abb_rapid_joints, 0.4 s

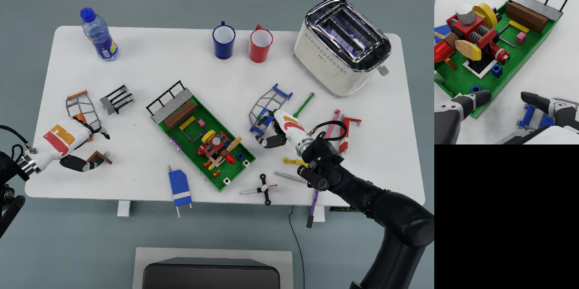R joints 96 -22 -51 79 5 -21 15, 503 -116 121, 6 74 -67, 99 -10 -2, 32, tips -8 104 205, -9 160 209, -16 119 145, -37 123 145, -55 128 144. L joints -41 74 -30 -89 79 0 -28, 402 286 223, 0 -55 -84, 91 -36 23, 54, tips -16 108 186, -13 188 188, 1 134 131, 21 141 129, 39 150 128. Camera 182 -12 1023, 29 1 -96, 4 -100 0
T_ROB_R: MoveAbsJ [95.8,-22.4,-51.4,78.7,5.4,-20.8,14.6], vmax, fine, tool0;
T_ROB_R: g_MoveTo 32.2;
T_ROB_R: Set_thumb [-7.6,104.5,204.6];
T_ROB_R: Set_index [-8.9,159.8,208.7];
T_ROB_R: Set_middle [-16.1,119.1,144.9];
T_ROB_R: Set_ring [-36.5,123.4,144.8];
T_ROB_R: Set_little [-55.0,128.1,144.2];
T_ROB_L: MoveAbsJ [-40.7,73.9,-30.0,-88.9,79.2,-0.4,-28.0], vmax, fine, tool0;
T_ROB_L: g_MoveTo 53.9;
T_ROB_L: Set_thumb [-16.1,107.9,185.7];
T_ROB_L: Set_index [-12.7,188.0,187.7];
T_ROB_L: Set_middle [1.1,134.2,130.9];
T_ROB_L: Set_ring [20.6,141.0,129.4];
T_ROB_L: Set_little [38.6,150.0,128.4];

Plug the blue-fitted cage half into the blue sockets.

T_ROB_R: MoveAbsJ [93.7,-20.2,-54.3,74.0,-6.2,-27.9,18.7], vmax, fine, tool0;
T_ROB_R: g_MoveTo 31.7;
T_ROB_R: Set_thumb [-7.6,105.3,204.5];
T_ROB_R: Set_index [-8.9,159.0,208.4];
T_ROB_R: Set_middle [-16.1,119.1,144.8];
T_ROB_L: g_MoveTo 59.9;
T_ROB_L: Set_thumb [-16.1,108.3,185.7];
T_ROB_L: Set_index [-12.7,187.7,187.6];
